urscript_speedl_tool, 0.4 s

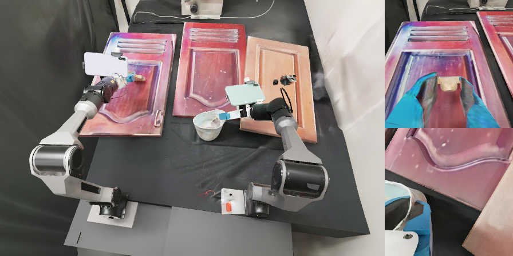R 125 791 489, -42 79 46, 90 28 35, 7. L -283 722 680, 9 54 84, 100 -1 -9, 24. Camera 883, -1 88 48, 100 1 0

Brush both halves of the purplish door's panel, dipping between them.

speedl(in_tool([0.000, 0.000, 0.000, 0.00, 0.00, 0.00]), a=5) # right
rq_move(246) # right
speedl(in_tool([-0.021, 0.001, -0.032, -0.01, -0.03, 0.00]), a=5) # left
rq_move(255) # left
